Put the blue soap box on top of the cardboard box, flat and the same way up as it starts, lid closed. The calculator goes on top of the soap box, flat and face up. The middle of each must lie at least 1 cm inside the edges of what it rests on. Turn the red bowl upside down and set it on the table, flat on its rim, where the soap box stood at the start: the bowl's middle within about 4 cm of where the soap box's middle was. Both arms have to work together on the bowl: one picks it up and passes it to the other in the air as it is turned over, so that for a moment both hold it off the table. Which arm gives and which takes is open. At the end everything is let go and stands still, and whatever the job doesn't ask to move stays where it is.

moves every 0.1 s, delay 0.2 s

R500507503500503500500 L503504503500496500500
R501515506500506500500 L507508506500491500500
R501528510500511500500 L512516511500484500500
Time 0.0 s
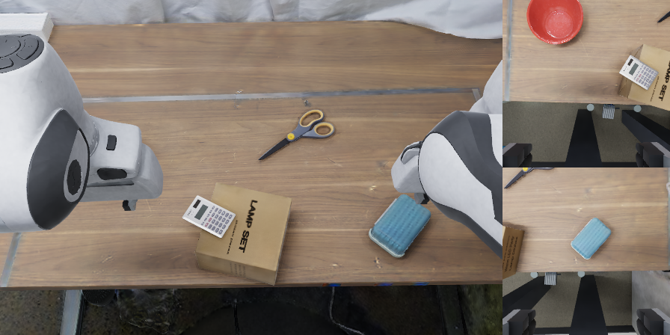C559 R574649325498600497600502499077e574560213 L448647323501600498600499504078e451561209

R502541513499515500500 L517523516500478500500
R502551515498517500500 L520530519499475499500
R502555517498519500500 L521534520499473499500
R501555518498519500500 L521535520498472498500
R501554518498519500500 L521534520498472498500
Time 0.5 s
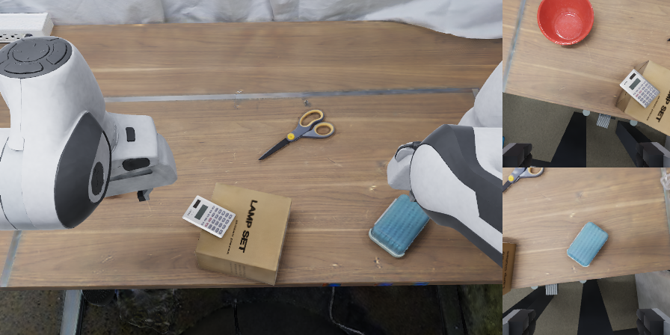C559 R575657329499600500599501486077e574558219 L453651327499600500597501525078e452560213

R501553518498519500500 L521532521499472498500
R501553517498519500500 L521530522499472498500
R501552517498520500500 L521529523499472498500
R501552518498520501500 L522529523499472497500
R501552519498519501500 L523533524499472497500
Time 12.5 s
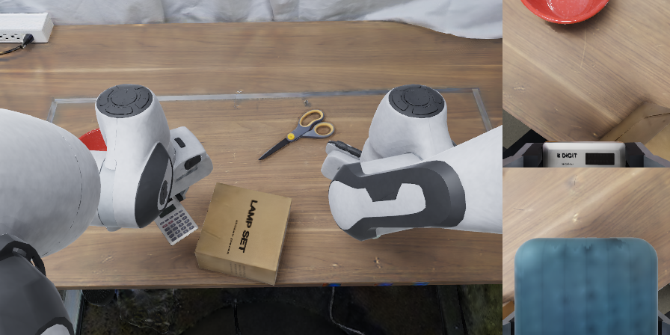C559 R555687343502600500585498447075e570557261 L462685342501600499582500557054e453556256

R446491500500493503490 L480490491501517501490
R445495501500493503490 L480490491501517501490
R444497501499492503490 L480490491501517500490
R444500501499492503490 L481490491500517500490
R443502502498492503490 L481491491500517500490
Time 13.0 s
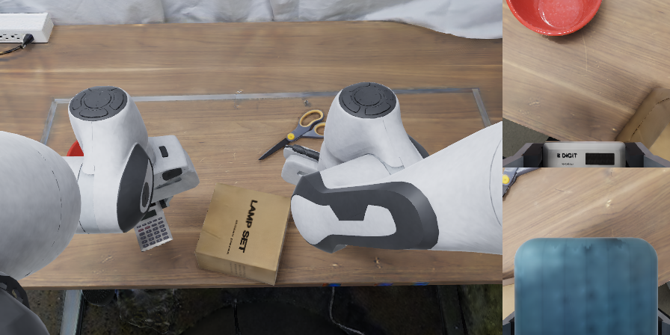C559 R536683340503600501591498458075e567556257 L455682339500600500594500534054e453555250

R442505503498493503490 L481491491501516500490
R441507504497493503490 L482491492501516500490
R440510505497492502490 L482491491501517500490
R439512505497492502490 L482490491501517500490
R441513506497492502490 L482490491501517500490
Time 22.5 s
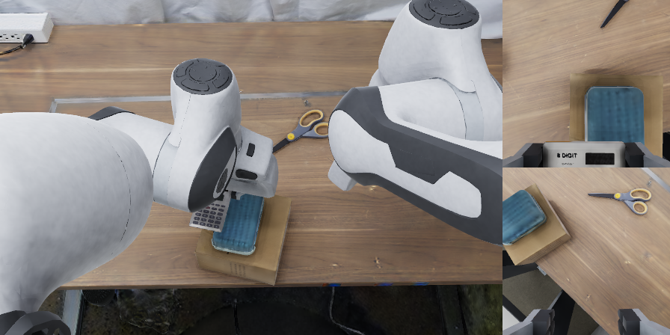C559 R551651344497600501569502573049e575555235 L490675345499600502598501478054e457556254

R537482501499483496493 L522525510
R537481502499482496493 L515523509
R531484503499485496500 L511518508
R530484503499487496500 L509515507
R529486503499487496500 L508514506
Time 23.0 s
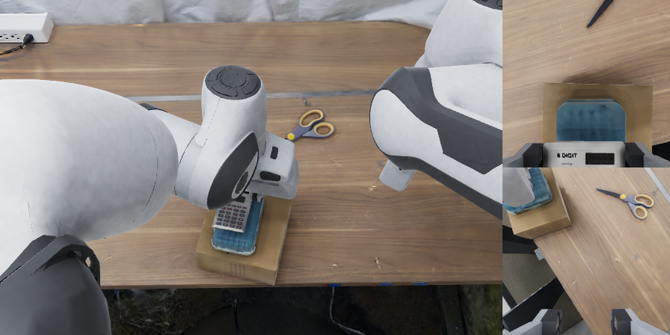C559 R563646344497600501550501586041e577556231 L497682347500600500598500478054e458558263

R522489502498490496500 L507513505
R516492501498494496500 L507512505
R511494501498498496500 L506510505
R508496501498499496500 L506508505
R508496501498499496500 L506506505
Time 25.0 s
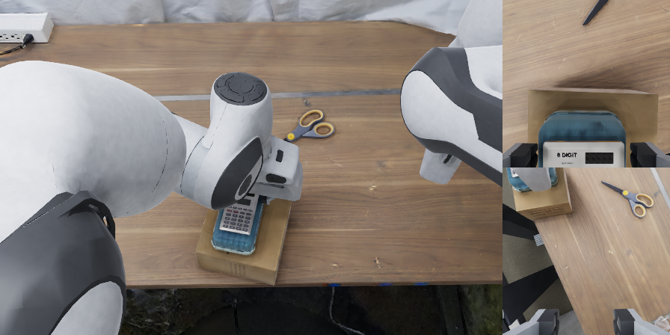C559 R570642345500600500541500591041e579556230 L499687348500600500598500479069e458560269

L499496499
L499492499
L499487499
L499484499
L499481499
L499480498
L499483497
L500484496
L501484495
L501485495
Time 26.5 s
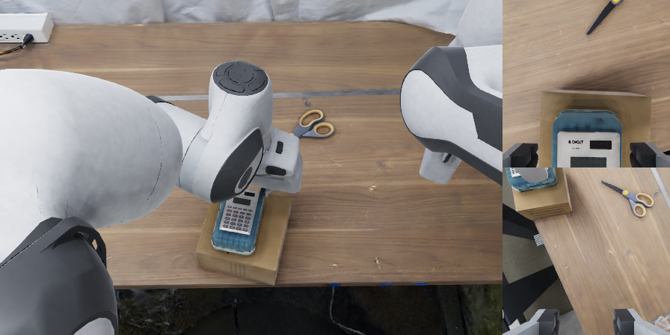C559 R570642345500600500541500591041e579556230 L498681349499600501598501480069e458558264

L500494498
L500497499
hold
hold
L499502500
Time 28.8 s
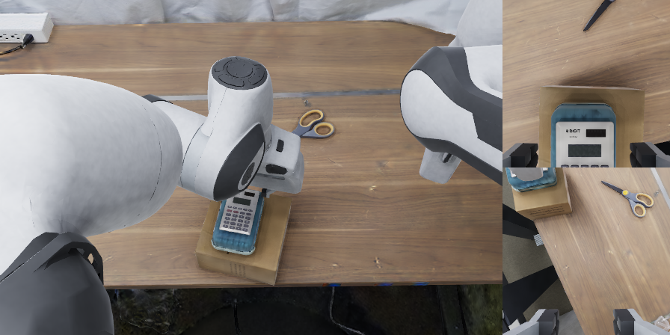C559 R570642345500600500541500591041e579556230 L499679348500600499598500479069e458558263

L479500511500500496500
L466500516499501494500
L457500520499501493500
L454500520499501493500
L455500520499501493500
L458500520499501493500
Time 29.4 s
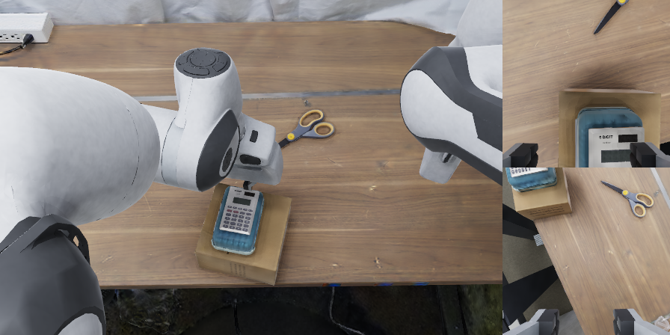C559 R570642345500600500541500591041e579556230 L487679352507600497597493478069e455558264

L460500520498501493500
L461500521498501493500
L460500521497502493500
L461501521497502493500
L460502521496502492500
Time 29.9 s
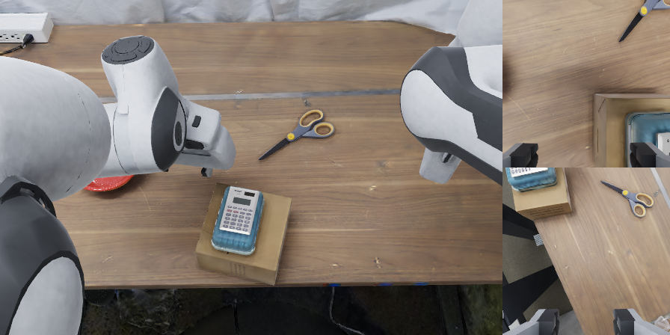C559 R570642345500600500541500591041e579556230 L470680359516599497596484477069e451559267

L460503522496501492500
L460503522496501492500
L460505523496502492492
L460506523496502492492
L461506523497502492500
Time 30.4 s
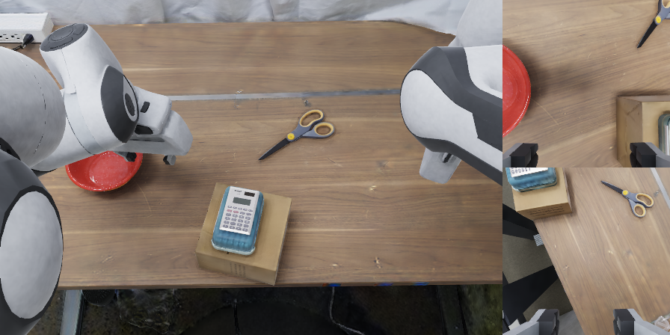C559 R570642345500600500541500591041e579556230 L453681365525597494594475476059e446561273

L460507523497502492496
L460507523497502492495
L460506523496502492500
L460506523496501492500
L459506524496501492495
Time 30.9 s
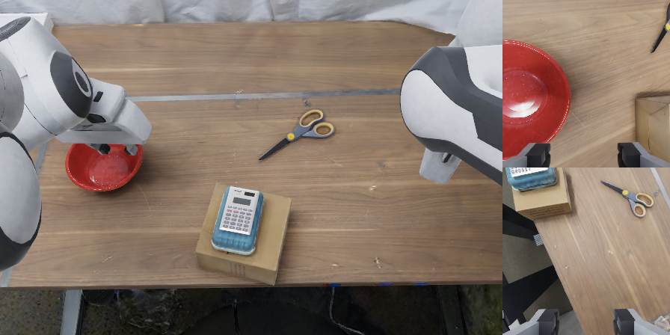C559 R570642345500600500541500591041e579556230 L437684372533594491591466475056e438566281

L459506524497502492495
L459509524497502492500
L459511524497502493500
L460513523497501493500
L463517522497501494496
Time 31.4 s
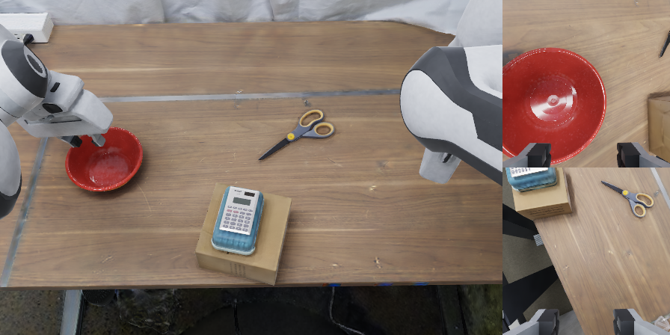C559 R570642345500600500541500591041e579556230 L421687379541590489587457475049e430574290

L468519520498501496500
L473519517498501497500
L478516515498501498500
L484511511498502498500
L487507509
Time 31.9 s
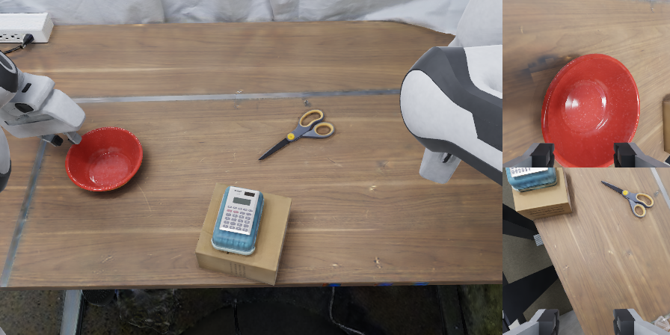C559 R570642345500600500541500591041e579556230 L409695384546588488584452475044e422583297

L489505507
L490503506
L490503504
L490503504
L490503503
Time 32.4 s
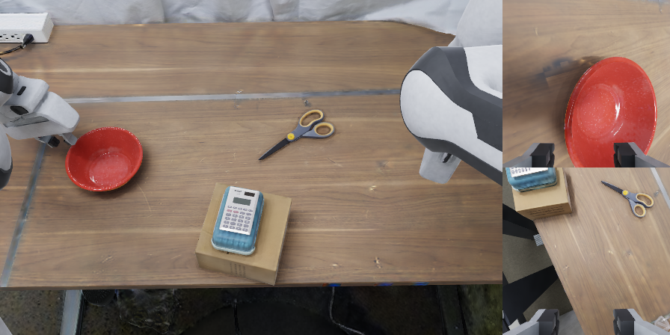C559 R570642345500600500541500591041e579556230 L406699387548587488583451475044e420588300

L490504503
L492502502
L494500501
L495497501
L496496500
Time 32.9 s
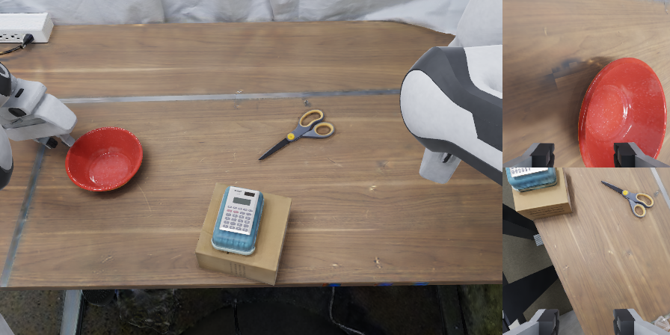C559 R570642345500600500541500591041e579556230 L403701388548587488583451475044e418590301

L496495500
L496495499
L496496500
L498498500
hold
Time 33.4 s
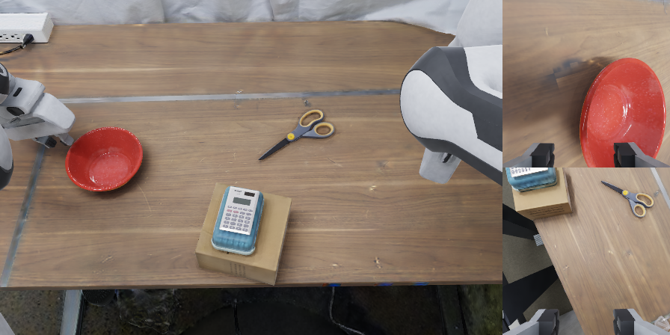C559 R570642345500600500541500591041e579556230 L403701388548587487583450475044e418591302

hold
L501502499
hold
hold
hold
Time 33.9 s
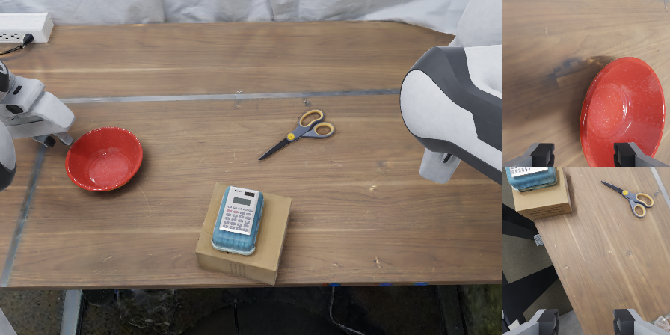C559 R570642345500600500541500591041e579556230 L403700388547587485583451474044e419591302

hold
hold
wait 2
L504507502500499500492
L508514502500499500492
L509515503
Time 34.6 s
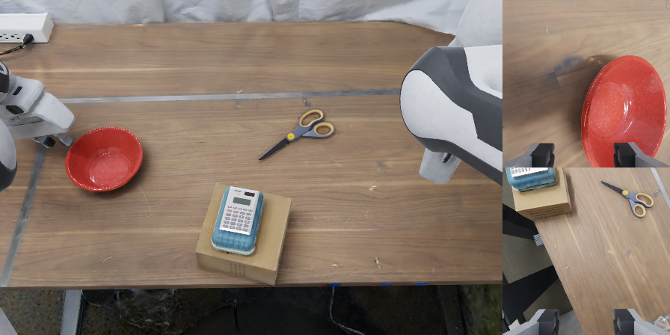C559 R570642345500600500541500591041e579556230 L403701388547587485583451474038e419592302

L511518503
L511517503501498501495
L510515503501498501495
L508511502
L508509501
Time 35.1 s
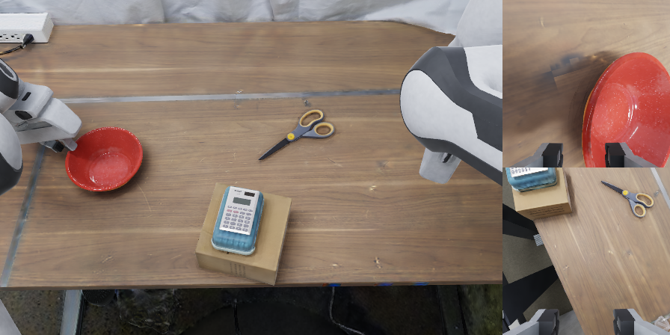C559 R570642345500600500541500591041e579556230 L405706388547587484583451474028e419593304

L507508500
L507509499
L508510499
L509510498
L508508498501498500494
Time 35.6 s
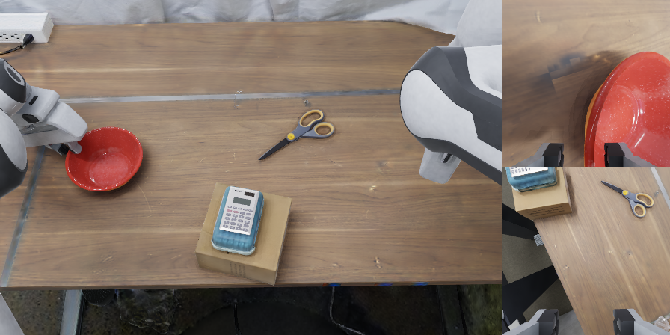C559 R570642345500600500541500591041e579556230 L406709388546587484583451474030e419595305

L507505499501498500494
L505503499
L504501500
L504501500
L504501499
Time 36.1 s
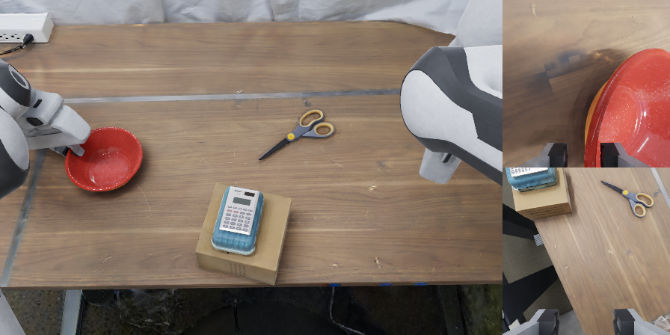C559 R570642345500600500541500591041e579556230 L407710388546587484583451474024e419595305

L504501499
L504500498501499499494
L503498499501499499494
L501497499
L500496499
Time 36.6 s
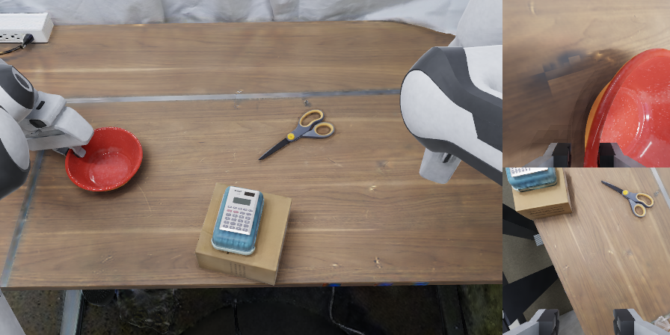C559 R570642345500600500541500591041e579556230 L408712388546588485584452475017e419595305

L500496499
L500496499
L500498499
L500499500500500499482
L501500500500501499482
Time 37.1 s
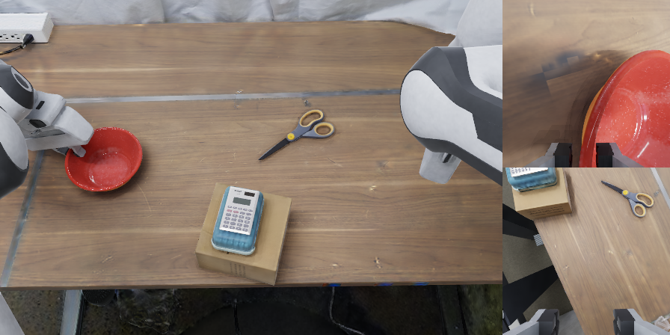C559 R570642345500600500541500591041e579556230 L408711388546587486584452475017e420595305

L501501500500501500492
L501501500500501500492
L500501500500501500492
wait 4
R497498499499498503500 L500493500
R494496499498496506500 L500485500
R490494498497493510500 L505471497497502500492
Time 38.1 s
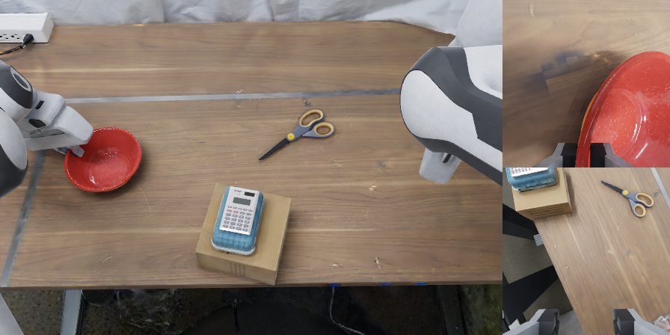C559 R570642345500600500540500591041e579556230 L408711388547587486584451476009e420594304

R487491497496492513500 L509458494494503500492
R487489497495493513500 L510455493492503501492
R485486497495493514500 L513453490489504503492
R483485498495492514500 L516454488485505505492
R482485498495492514500 L518455486483506506492
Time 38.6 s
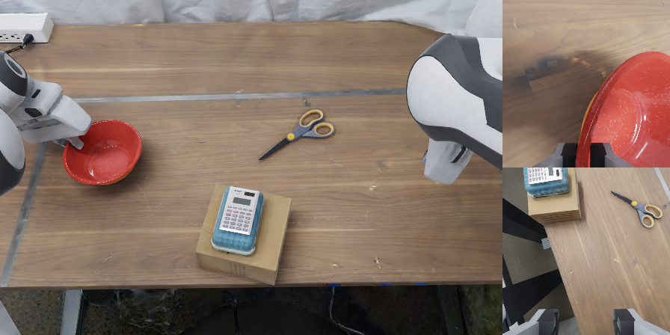C559 R568642344492600498533505594041e579556230 L411701387549585482582448475009e421590303

R482485498495492514500 L518456487482506506492
R482486499495491515500 L518457488482506506492
R483486499494491515500 L516458488482506507492
R483486500494491515500 L518460487482506507492
R483486500494491514500 L520462486482506508492
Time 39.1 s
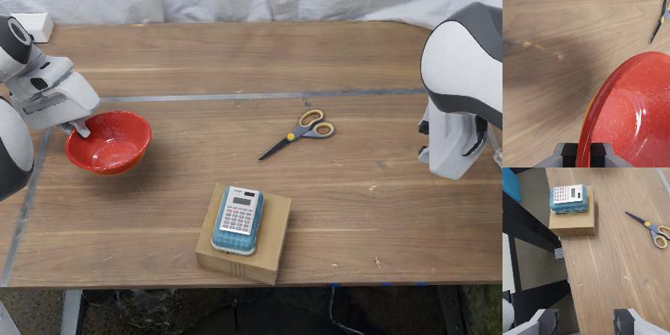C559 R564638343477597492521513597041e581556231 L422683381546580461580443478009e427585300

R483487501494491514500 L522464485482506508492
R482487501494491514500 L525468484482506508492
R482486501494491515500 L528471483482506508492
R482486501495491515500 L529473482483506508492
R483486502495491515500 L530478481484507508492
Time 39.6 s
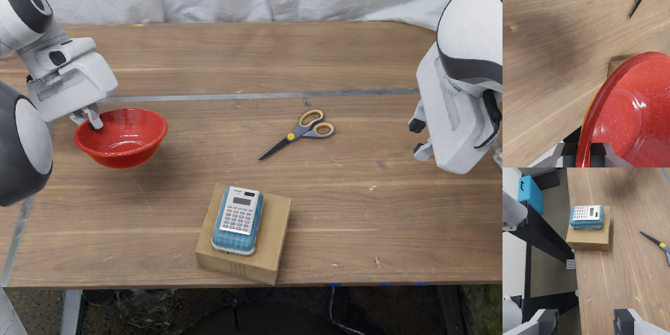C559 R559635342465592485509520598041e583556233 L433671375541570442579441484009e432583301

R483485501495491514500 L531481480484507508492
R483485501494491514500 L531483479484506508492
R483485501494490514500 L532484479485506508492
R483485502495490515500 L533485478485506508492
R483485502495490515500 L533486478485506508492
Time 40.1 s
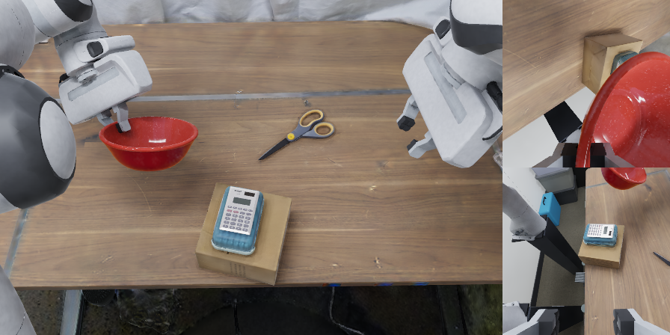C559 R556632341455586478498524597041e583555236 L447665368535559428579439489009e437583301

R483486501495491515500 L535487477485506507492
R483486501495491514500 L536489477485506507492
R483486500495491514500 L536489477485505506492
R482486500495490515500 L538490477485505506492
R482487499495490515500 L539489478484504506492
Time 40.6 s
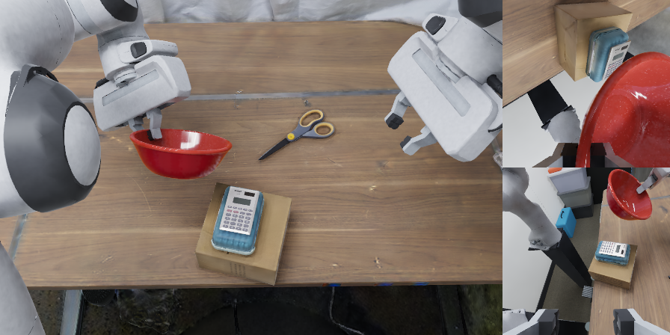C559 R551629340445577468483527595041e583555241 L463660359525546415580441492009e443583302

R482488499495490515500 L539490479484504506492
R481489498495490514500 L539490479484503505492
R481490497495490514500 L540491480484504505492
R481491497495490514500 L539491480484504505492
R480493495495491515500 L538491481484504506492
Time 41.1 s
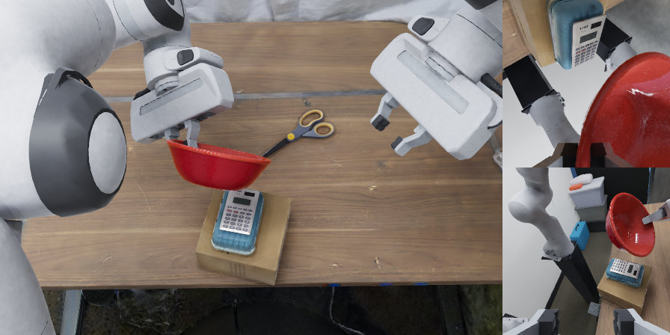C559 R546628338439568460470527591041e582555246 L478656351518532407581441496009e448583303

R481494495496491514500 L535492483486504506492
R482495495496492513500 L530493486487503505492
R484495496497493511500 L525493489489503505492
R487494497497495509500 L517494492491502505492
R488494497497496508500 L513495495492501505492
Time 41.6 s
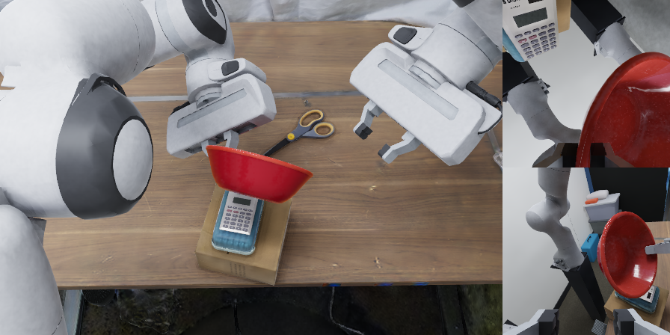C559 R541629335435558450457526587041e580555250 L493653342512516402582442500009e453585305

R489494497497496508500 L511495496493501504492
R490494496498496508500 L510495497494501504492
R490494496498496508500 L509496498494501504492
R490495496498497507500 L509496498494501505492
R490495496497497507500 L509497498494501505492
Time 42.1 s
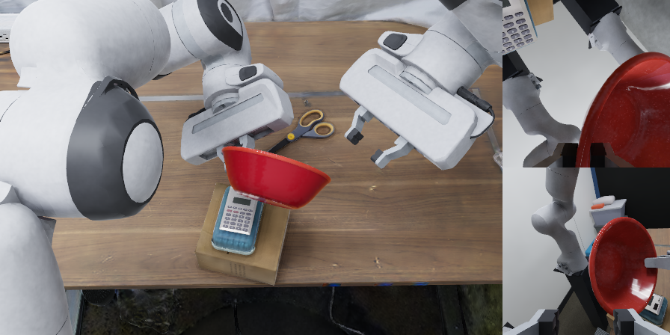C559 R539630334435555447453525585041e580555252 L498651340510511401582443502009e455586306

R490496496497497507500 L509497498494501505492
R491495496497498507500 L507498499495501504492
R492495497498498506500 L505498501496501504492
R493494497498499506500 L502498502497501504492
R494493498498499505500 L501498502497501504492
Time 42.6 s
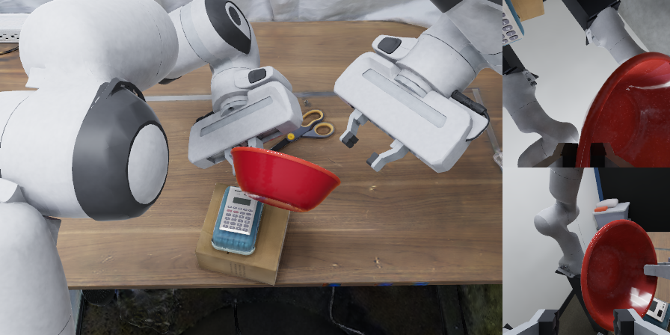C559 R537630333434553446451525584041e579555253 L501651338509508401582443503009e456587306

R494492498498499505500 L501498503497500504492
R494492498498499505500 L501498503497500504492
R495494499499499504500 L501499503498500504492
R497496500 L500500504
R499498500 L501500504
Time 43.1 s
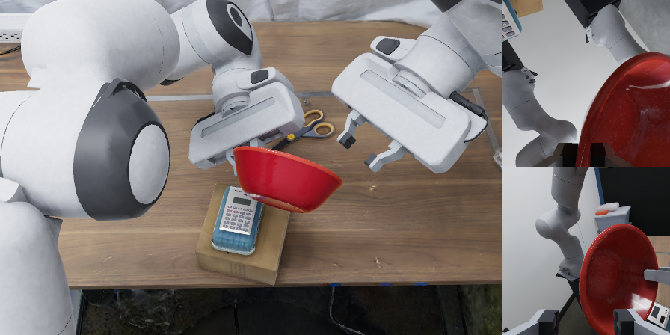C559 R536629332433549445450525583041e579555253 L501650338508506401584445504009e457588306

L501500503
hold
hold
hold
hold
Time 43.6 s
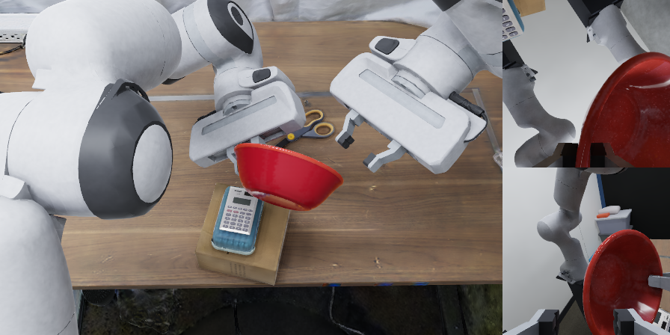C559 R536629332433549444449524583041e579555253 L501650339508505400584447504009e457589307

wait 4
R494505496499498500492
R489509492499497500492
R488509491499497500500
R486511489
R487511488500498500500
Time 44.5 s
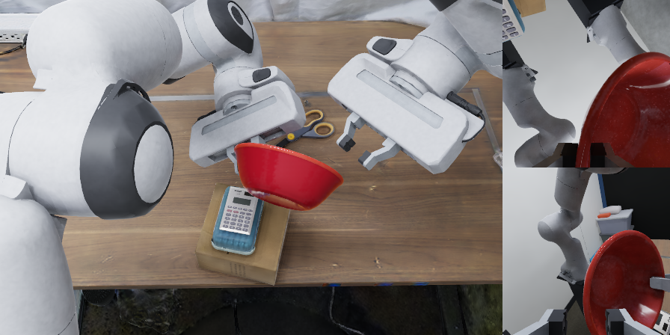C559 R535629331433548443448524582031e579555254 L501650339508505400584447504009e457589307

R488511488
R491509491
R492509492502501500493
R492509492502501500493
R491509491
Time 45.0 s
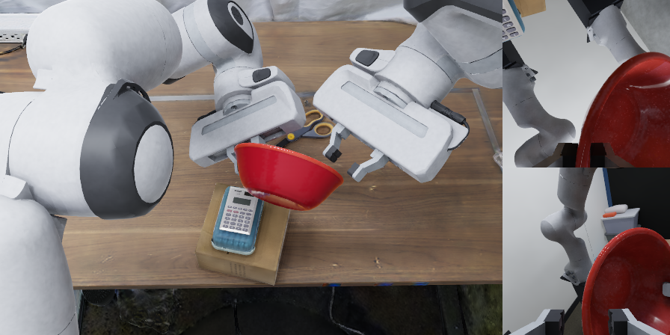C559 R531632329436547440445526579026e578555254 L501650339508505400584447504009e457589307

R491509490
R492508491
R494506492502502499500
R496504494502502499500
R497503495502502500500
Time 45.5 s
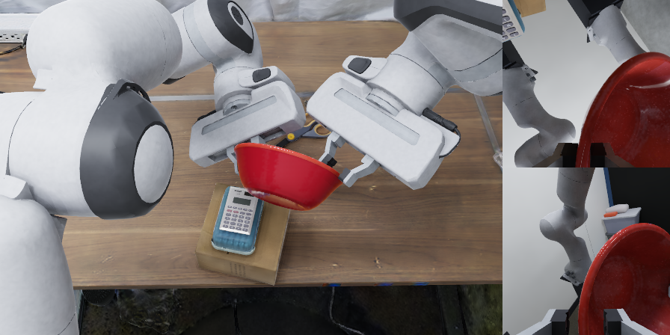C559 R529634327436547439444526579026e578555254 L501650339508505400584447504009e457589307

R497502495502502500500
R497502495502502500500
R498502494502502500492
R499500494502502500492
R500497495
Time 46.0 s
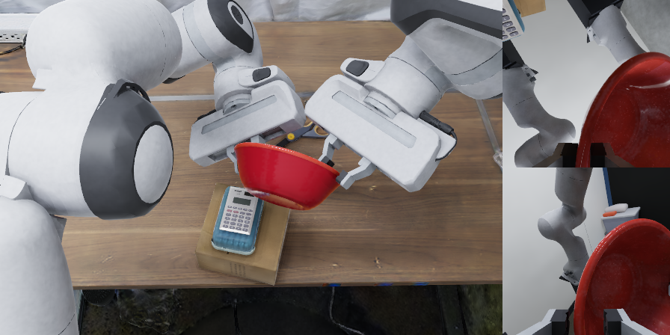C559 R528635327436548440445526580018e578555254 L501650339508505400584447504009e457588307

R500497497
R500497499
hold
hold
R501501501499500499483
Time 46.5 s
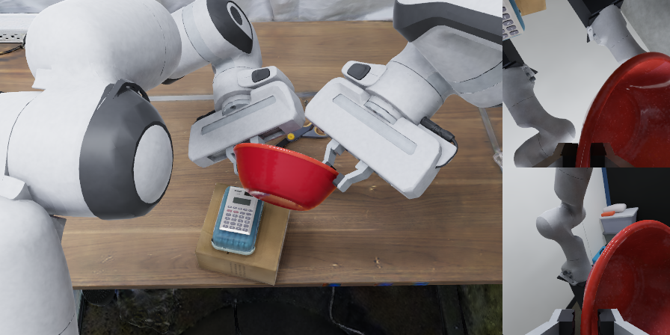C559 R528634325435548442446524581017e579555251 L501650339508505400585447504009e457588307

R501501501499500499483
R501501501499500499492
R501501501499500499492
R501501501499500499492
hold
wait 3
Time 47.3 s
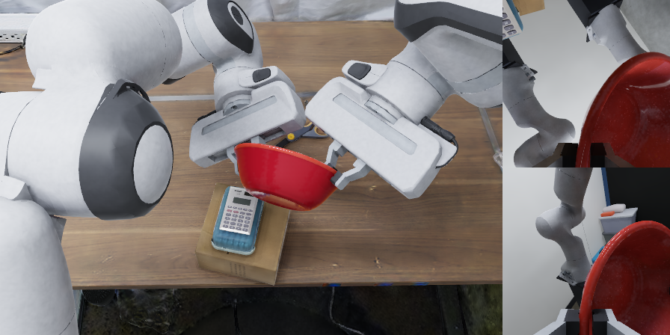C559 R528634325434549442446524581009e579555251 L501650339508505400584447504009e457588307

hold
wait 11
L499500500500501500527
L499500500500501500527
L499500500500501500524
hold
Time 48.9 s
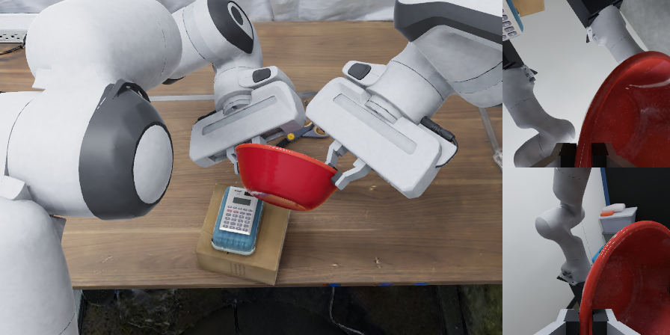C559 R528635326435548442447525581009e579555252 L501650339509505401584446504022e457588307

R499497500
R499496500
R500497499
R500498499
R500499498 L499499509
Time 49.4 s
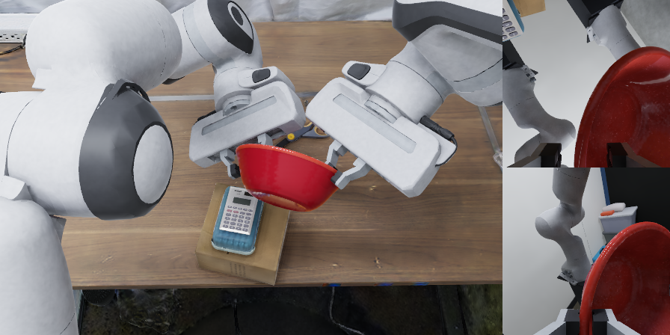C559 R528635326435548442447525581009e579555252 L501650339508506400584446504034e457588307

R499499498 L499499517
R499499498 L494497531
L490498542
L491501536
R503501500498502501492 L480502528
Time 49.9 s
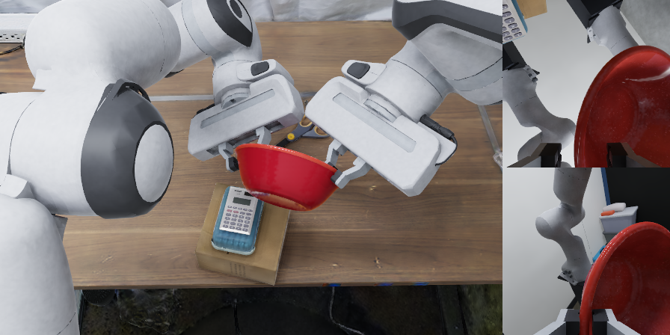C559 R528635326435549441446525580009e579555252 L500648344507507401584445502034e456591308

R505503501496505502492 L470500519498499502500
R506504501495506502492 L468497513498499502500
R509508503491510503492 L463493509
R511510505487514504492 L459492506
R510511506486515505492 L462492503
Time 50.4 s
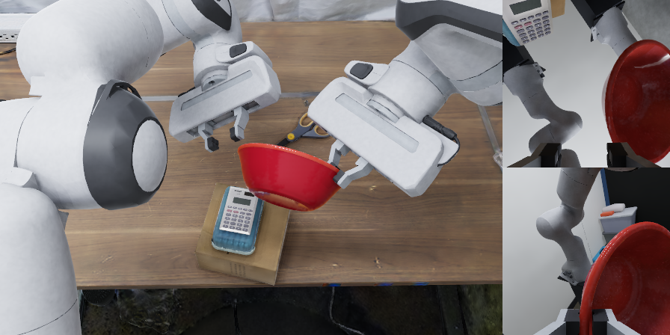C559 R530635326434547442448527581009e579555253 L489647351508506400584446504034e453596312

R510513508485516505492 L461490501
R509514509484517505492 L459489499
R507512509485516505492 L462489498
R509513510483517506492 L465489498
R512514511481519506492 L468490497
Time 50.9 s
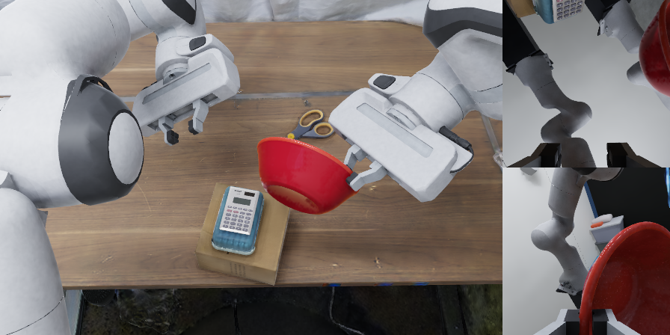C559 R535638328424537447460537584009e579556256 L473645352508505400584446504034e447595311

R514516512480521506492 L479493496
R516517513479522507492 L489496496
R516518513479522507492 L497498496
R516518513478522507492 L501499496
R517518513478522507492 L501499496
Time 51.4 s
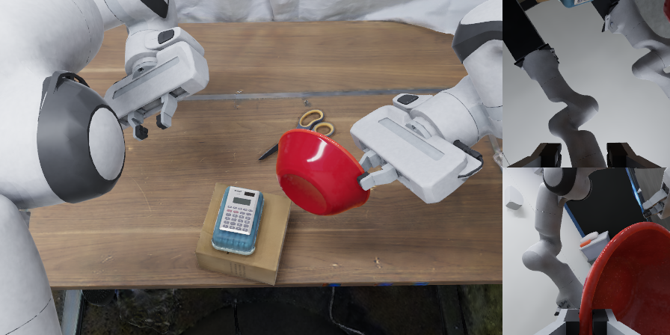C559 R540643331412522458475553581009e579557261 L465642352509506401584446504034e444593310

R517518513479522507492 L501499496
R517517513479523507492 L501499497
R518517513479523507492 L500499498
R518517513479522507492
R519517512479522507492
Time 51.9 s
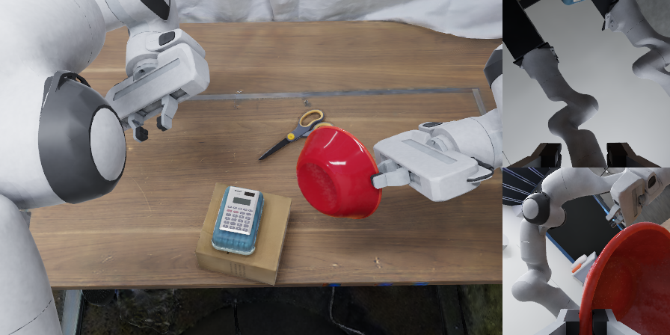C559 R547649334403509478490570571009e579558267 L465642351508505400584446504034e444593310

R519518513479522507492
R519518513479522507492
R520519513479523507492
R520520512479523506492
R521522512479523506492
